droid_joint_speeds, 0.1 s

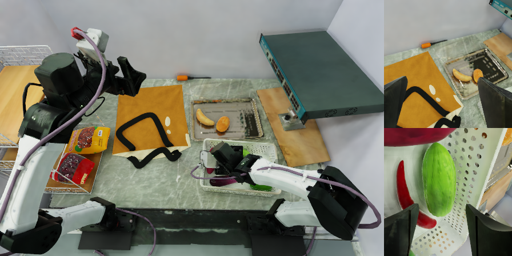R joints 49 75 33 -18 26 -49, 248 -173 69, 64 5 -76, 77 -2 64, 59. L joints -20 66 93 -36 5 -7, 311 171 465, 90 -41 -13, -40 -91 12, 88. Camera -150 -24 888, 55 3 -84, 2 -100 -2

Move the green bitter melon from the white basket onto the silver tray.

[-0.13, 0.20, -0.08, 0.31, -0.05, -0.11, 0.34, 0.00, 0.00, 0.00, 0.00, 0.00, 0.00, 0.00]
